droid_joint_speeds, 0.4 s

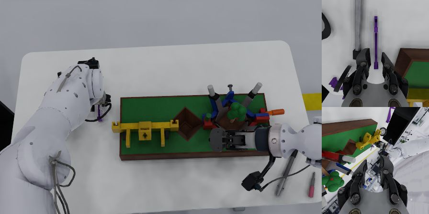R joints 26 -37 -58 -116 -124 14 -11, 379 -87 222, 21 82 -53, -25 57 78, 30. L joints 3 -77 59 -41 -57 10 -41, 587 251 35, 22 0 -98, 1 -100 0, 28. Camera 139 72 1019, 39 -2 -92, -6 -100 0

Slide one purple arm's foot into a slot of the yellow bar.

[0.00, 0.00, 0.00, 0.00, 0.00, 0.00, 0.00, 0.72, 0.10, -0.05, 0.00, 0.15, 0.00, -0.04, -0.03, 0.74]
